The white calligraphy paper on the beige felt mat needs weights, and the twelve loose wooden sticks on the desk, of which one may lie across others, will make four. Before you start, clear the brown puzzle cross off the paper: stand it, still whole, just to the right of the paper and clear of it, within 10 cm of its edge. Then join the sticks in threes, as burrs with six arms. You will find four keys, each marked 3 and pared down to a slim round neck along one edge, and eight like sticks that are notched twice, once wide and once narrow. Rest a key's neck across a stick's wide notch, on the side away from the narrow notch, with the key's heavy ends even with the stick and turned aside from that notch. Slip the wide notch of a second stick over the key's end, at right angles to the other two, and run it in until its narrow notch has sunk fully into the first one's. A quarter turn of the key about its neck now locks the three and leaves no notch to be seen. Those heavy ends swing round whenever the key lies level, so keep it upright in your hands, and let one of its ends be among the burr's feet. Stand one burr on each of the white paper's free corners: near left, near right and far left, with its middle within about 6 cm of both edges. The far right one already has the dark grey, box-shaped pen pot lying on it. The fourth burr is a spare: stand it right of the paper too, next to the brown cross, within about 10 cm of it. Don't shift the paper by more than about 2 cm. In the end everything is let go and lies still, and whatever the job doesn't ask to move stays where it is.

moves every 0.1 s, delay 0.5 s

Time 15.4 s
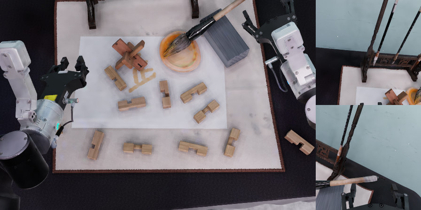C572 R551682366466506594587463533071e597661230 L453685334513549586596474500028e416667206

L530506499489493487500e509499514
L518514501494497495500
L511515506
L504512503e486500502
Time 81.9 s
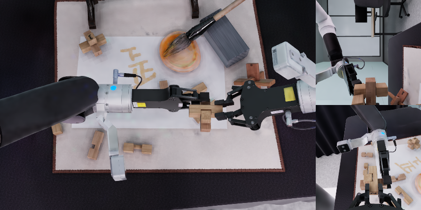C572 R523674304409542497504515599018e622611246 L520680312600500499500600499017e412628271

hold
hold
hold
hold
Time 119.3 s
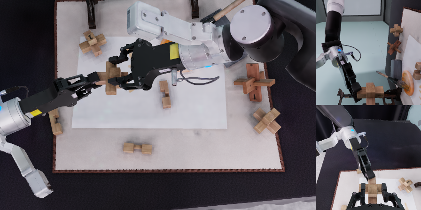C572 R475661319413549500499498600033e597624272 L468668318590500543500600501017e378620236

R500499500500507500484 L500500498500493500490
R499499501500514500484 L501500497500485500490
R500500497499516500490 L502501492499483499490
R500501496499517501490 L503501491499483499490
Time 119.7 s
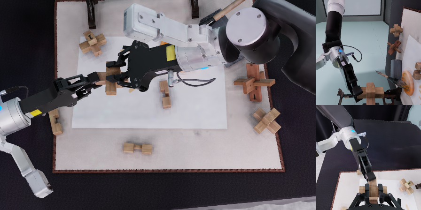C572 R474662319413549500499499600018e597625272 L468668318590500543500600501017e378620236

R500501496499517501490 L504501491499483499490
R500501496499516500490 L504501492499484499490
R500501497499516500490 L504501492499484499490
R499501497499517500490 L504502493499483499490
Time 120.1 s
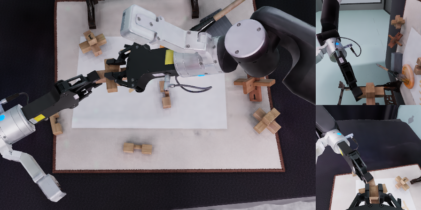C572 R474662320414549513514498599018e598627270 L468668318583499556499600502017e377619233

R499502497499517500490e488526491 L505502494499483499490
R499501498499517501490e485528491 L505502494499483499490
R499501498499517501490 L505502495499483499490
R499501498499517500490 L505501495499483499490
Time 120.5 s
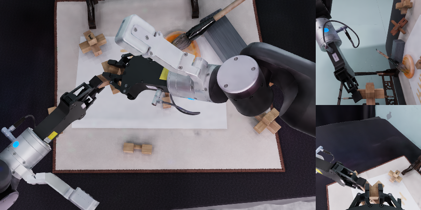C572 R474662320419548534539499592017e599633266 L469668316566499575499600502017e376621229

R499501498500509500490 L504501497499490499490
R499501498 L502501499
hold
hold
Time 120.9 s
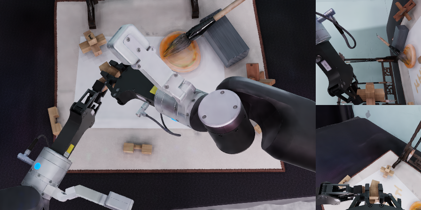C572 R474662320431548554561500579017e595642263 L470668314545498590499600502017e379627231

hold
L500500500500500500516
L501500500500500500516
L501500500500500500513
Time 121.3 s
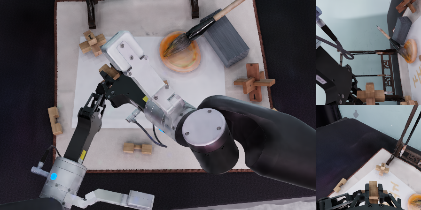C572 R474662320438548561570499571018e590647262 L471668313533499594499600501017e382634232

hold
hold
hold
hold
L497500491
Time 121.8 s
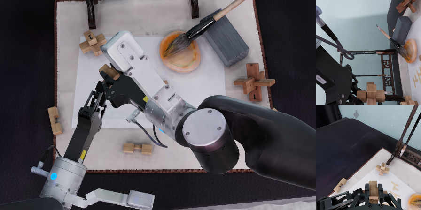C572 R474662320438548561570500572018e590647262 L471668314533499594500600501030e382634232

L493500482
L492503479500502503500
L492504481501504505500
L493504486504508507500
L494504490505510510500
L492506494506511513500
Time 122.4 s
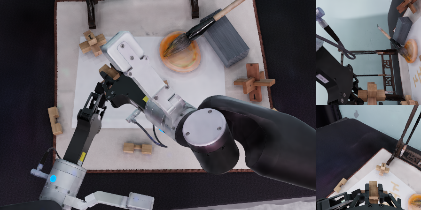C572 R474662320437548561570500572018e590647262 L470668312533498594500600502032e382633231

L493505494507513514500
L491506494508514516500
L491505494509515517500
L489507494510518519500
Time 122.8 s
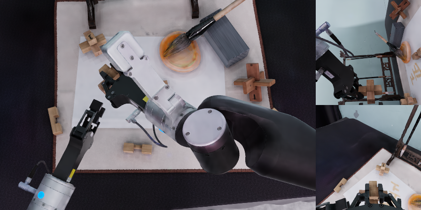C572 R474662320437548561570500572018e590647262 L468669304544498590490599507032e378626227

L488507493511520521500
L486508495512520522500
L487507495512521522500
L487505495512521522500
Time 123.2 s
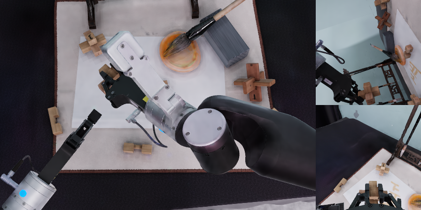C572 R474662320437548561570500572018e590647262 L467671301561499580475594521032e375619225

L487504496513521522500
L488505496513521522500
L488505496513521521500
R495506500 L489503496512520519500
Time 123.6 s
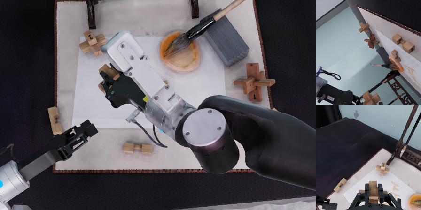C572 R474662320437548561570500572018e590647262 L464674296582510557459579546032e373611221

R489513499500499500490 L490503497511518518500
R481523496499495500490 L491503496511518518500
R477529495499492500490 L492503496510518517500
R473537496499490500490 L493503495511520518500
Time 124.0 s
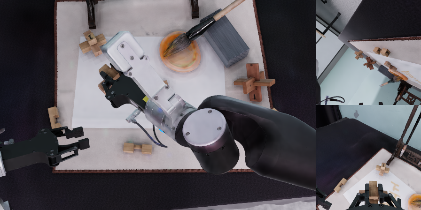C572 R474662320437548561570500572018e590647262 L461678292590531531457554572032e372607219

R469541496500488500490 L493505494512521520500
R472543497500489499490 L494504494511521519500
R475541498500490499490 L495504493511521519500
R484535499500494499490 L495507494510517516500
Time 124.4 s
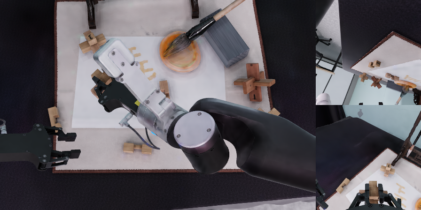C572 R468668319434548558566500575018e588648263 L456681289584552512468531590032e372606220

R492530500 L496509492507514512500
R496522500 L499514494503508507500
R498518498 L505516496501503502500
R499509499 L503510499
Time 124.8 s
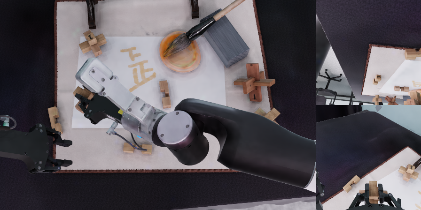C572 R456684317425548546553501585018e583649265 L452685285567574498492509599032e372606223

R499504499 L500503500
hold
hold
hold
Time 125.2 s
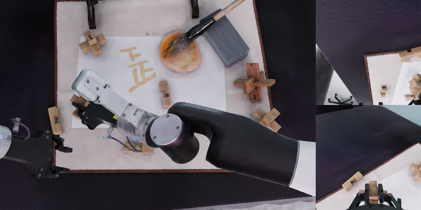C572 R453695317424548544550500587018e579651265 L451690283554584495507501600032e373605226

R498503499500499499490
R497506499500500498490
R498505500
R499502500
R501504501
R500504501
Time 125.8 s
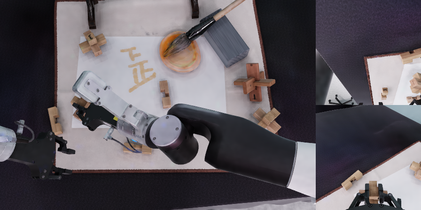C572 R453697317424548544550500587018e578651265 L452691283554584495508500600032e373605228

R500504500
R500503499
R500504499
R500505499
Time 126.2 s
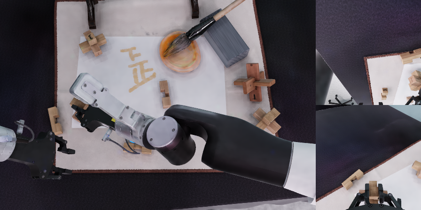C572 R452698317425549544550499587018e577652265 L452691283554584495508500600032e373605228

R500505499
R500500500
hold
hold
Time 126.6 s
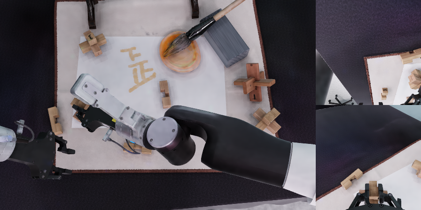C572 R452699317425549544550499586018e577652265 L452691283554584495508500600032e373605228

hold
hold
R500501500500500500516
R500501500500500500516
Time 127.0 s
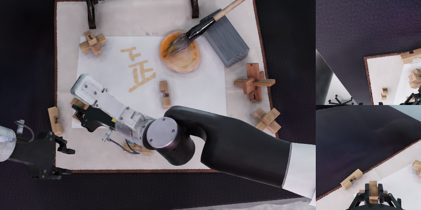C572 R452699317425549544550499586018e577652265 L452691283554584495508500600032e373605228

R500500500500500500513
hold
hold
hold
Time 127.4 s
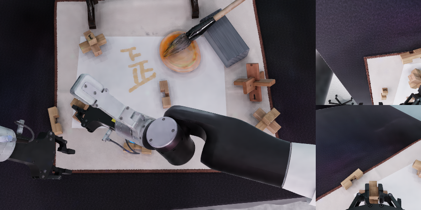C572 R452699317425549544550499587019e577652265 L452691283554584495508500600032e373605228

hold
R505496497
R510493494
R522492492501503500500
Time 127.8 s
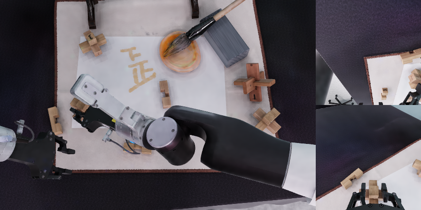C572 R452700317425549544550499587032e577652265 L452691283554584495508500600032e373605228

R530491489501506501500
R537497487500514501500 L508502505
R540501489501521502500 L516504511
R540506486500524503500 L528506517
R543510487500527502500 L535508522e516500544
R543511488500527502500 L537511522e520499546
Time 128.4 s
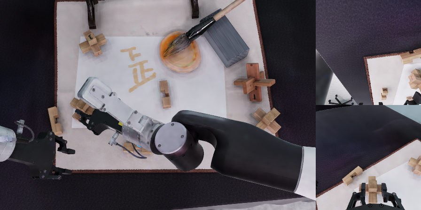C572 R458696314426548546552499585032e582652262 L452691283554584495508500600032e373605229

R541512487500527503500 L533514521
R538511489500525503500e492520461 L523517512
R535512489499523503500e489519460 L513519502
R533515493499519502500 L504513498
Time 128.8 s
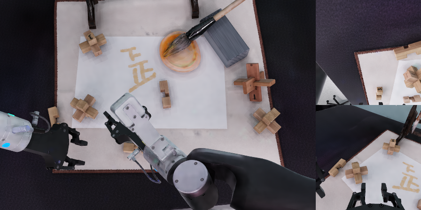C572 R475695312443545569577498564032e589657251 L459693289554584496507500600032e376607237

R529517495499514501500 L502505497e504490507
R517517502500507500500 Le504486507
R506518507e494505485
R501511505e495505486
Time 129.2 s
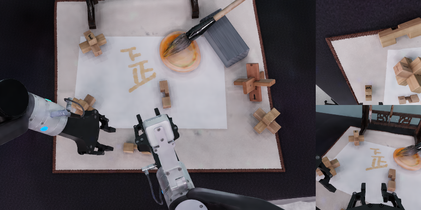C572 R494699309476541588597500526032e588664236 L471700296554584496508500600032e383608251

R502507499
hold
hold
hold
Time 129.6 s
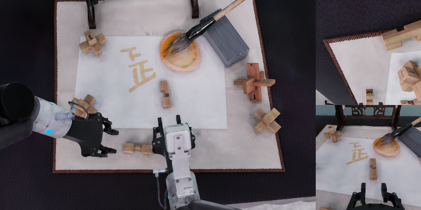C572 R501704309486540590599501515032e587667229 L472701295554584495508500600032e385606254

hold
hold
R500503509500499500500 L507507499
R499506518500497499500 L514514498
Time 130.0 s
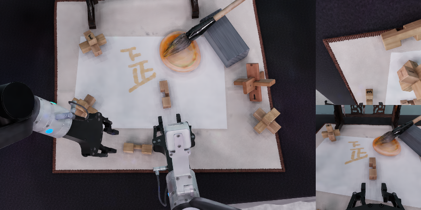C572 R501706310486541590599501514032e585668227 L472701295554584495508500600032e385606254

R500506523 L515518496
R500505522 L512518496
R498505518e491503502 L509516497e511499513
R498504515e491503501 L508513497e511496513
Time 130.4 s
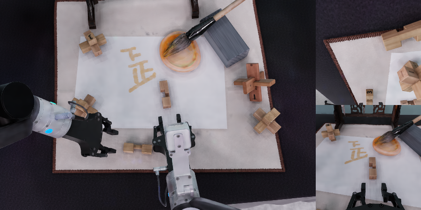C572 R501707310486541590599501515032e585668227 L472702295554584496508500600032e385606254

R499504509 L504509500
R499503506 L503506500
R499499505500500501468 L501504500500499499468
R500499503500500501468 L501502499499499499468
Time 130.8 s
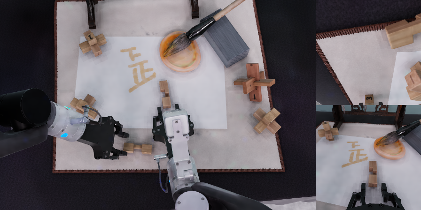C572 R501710318484541590598500517032e584668230 L477708295554584496508500600032e389609258

R500499502500500500481 L499501499499500500481e504493505
R501499502500500500484 L499501500500500501484e504492505
R501491502501500500484 L498493500501500501484
R500484501501500500484 L499485500500500500484
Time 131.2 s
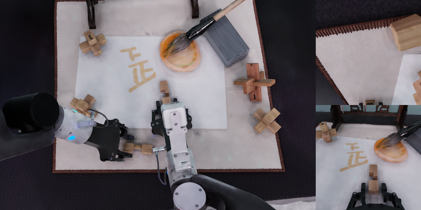C572 R500711321484541590599501517026e582668230 L479711295554584496508500600026e392609262

R501475500500497500490 L501476500496496499490
R501469498500493500490 L503470501492491499490
R502468497501483500490 L504474500485485499490
R501472494501475500490 L505479500480480498490
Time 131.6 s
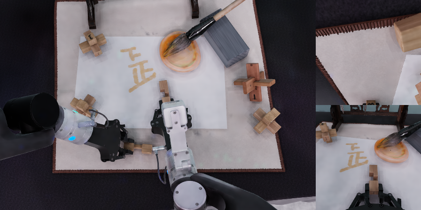C572 R500711321484541590598501517018e582668231 L479711294555584495507501600017e392607263

R508475495502474499490 L504484501478477498490
R507475494502475499490 L504485500477476498490
R508477495501476498490 L504486500476476499490
R506477495501476498490 L504486500476476499490
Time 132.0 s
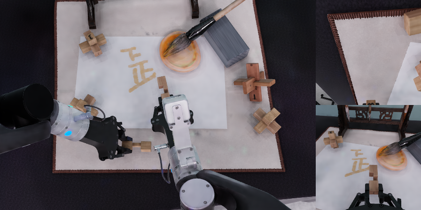C572 R498700319471542586595502531018e591663232 L480701293556582491494515599017e390604260

R507477495502476499490 L505487500477476498490
R507477495502476499490 L505487499477476498490
R507477495502475498490 L504487499477476499490
R506475495502473499490 L505487499477477499490
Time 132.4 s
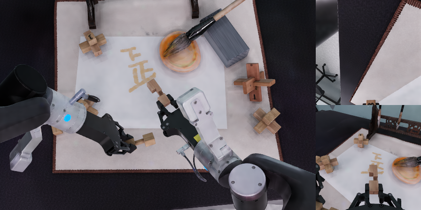C572 R498692315443542571579502561018e606651235 L482695292562577484466544583017e389605259

R506475497502474499490 L505487498476477499490
R506476498502476499490 L505488497476476499490
R505478498502480500490 L504488497477476499490
R503480498502484500490 L504488497476477499490
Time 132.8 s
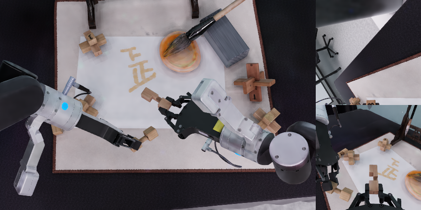C572 R499684310421542545550502587018e616637239 L485688292571568482444569545017e387606257

R502483498501490500490 L504488497476477499490
R501484498501495500490e499499502 L505488497476477499490
R500490498 L505487496476477499490
R499496499 L505487496476476499490e490500484
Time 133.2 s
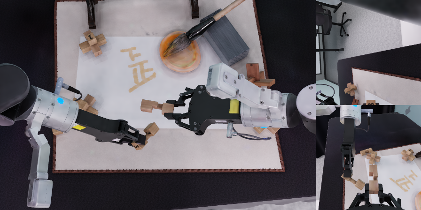C572 R501675305410542512513502599018e617631244 L488682291579560486439579496017e385605254

L505487496476477499490e490502483
L505487495476477499490
L506487496477478499490
L506486496478480499490
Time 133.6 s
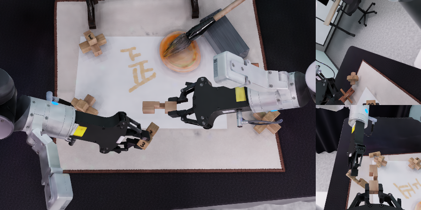C572 R502669304410543500500500600018e616629247 L490676291584554494452570448017e382603250

L507484500483484499490
L507482503487488499490
L504489509493494500490
L500497514
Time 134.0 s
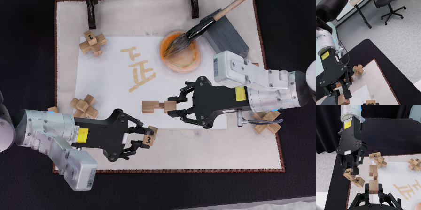C572 R502668304409542500500500600018e616630247 L492671290585552506478546414017e379603244

L499501509
L500501502
L501501498
hold
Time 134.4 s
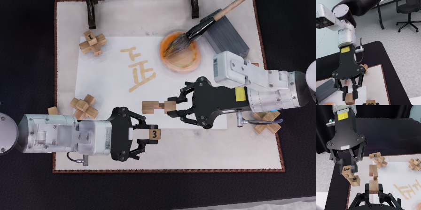C572 R502668304409542500500500600018e616630247 L495664292584552513500525403017e378602242

hold
hold
hold
hold
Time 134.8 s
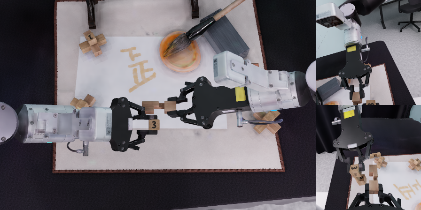C572 R502668304409542500500500600018e616630247 L494664295584553514500525403017e378602243

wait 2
L500500503500499499490
L500501506
L500501507
L500501507
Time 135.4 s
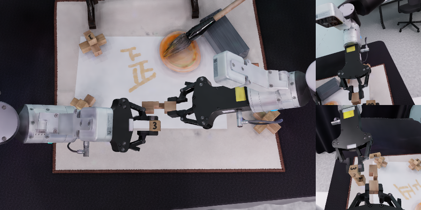C572 R502668304409542500500500600018e616630247 L495664294584553513500524403017e379601244

L500500506
L501500506
L501500505
L500500504
L499498503
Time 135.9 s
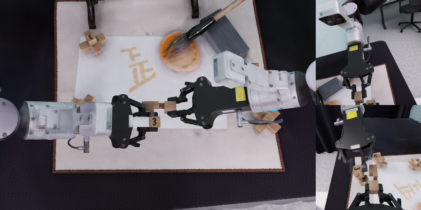C572 R502668304409542500500500600018e616630247 L494665297584553514501524403017e379602245

L499497502
L500496501
L500495501499499500490
L500496502495500500490
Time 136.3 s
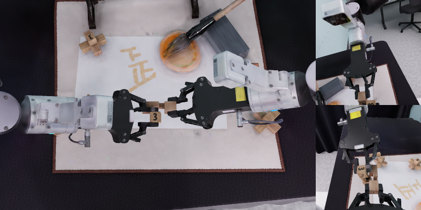C572 R502668304410543500500500600018e616630247 L495665299584552514501524403017e380602246

L500496503491500501490
L501497506491500502490
L501497506491500502490
L501497507491500503490
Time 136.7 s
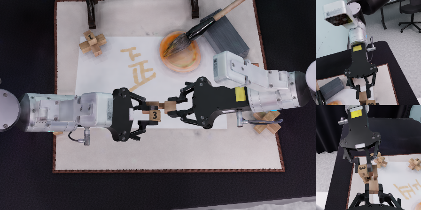C572 R502668304409542500500500600018e616630247 L495664299584553513501523403017e380601246

L501498508491500503490
L501499508496500500490
L500500507
L498500505500499497490
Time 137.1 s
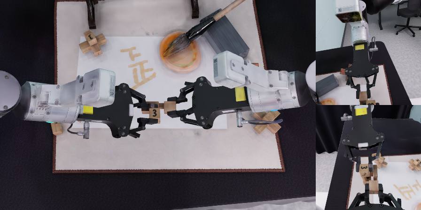C572 R501668304409542500500500600018e616630247 L494663300583556506501510401017e382600249

L498500504500500496490
L498501506500500497490
L498501508
L499500505
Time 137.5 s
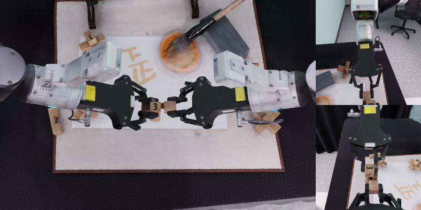C572 R501668304409542500500500600018e616630247 L495663302582558501501500400017e384599253

L500500503
L500500502
L500500502
L500499502
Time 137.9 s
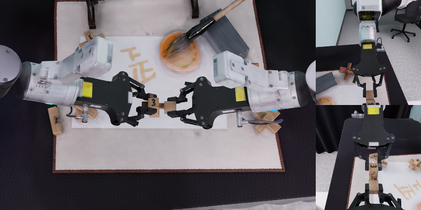C572 R501668304409542500500500600018e616630247 L494663304584555500500500400017e384600253

L500499502
L500499502
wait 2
L500500501
R500501500 L500500500
L500500500500500500515
L500500500500500500515
L500500499500500500512
L500501497
L500501497
